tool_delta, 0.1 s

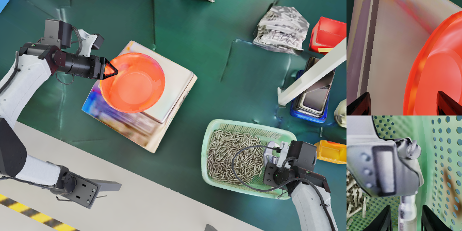R 337 836 39, 14 99 9, 95 -11 -29, 31. L -213 728 368, 58 78 22, 80 -50 -33, 63. Camera 875, 0 96 28, 100 0 0

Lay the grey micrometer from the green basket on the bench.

R499501502500499500499 L499502502501499500499
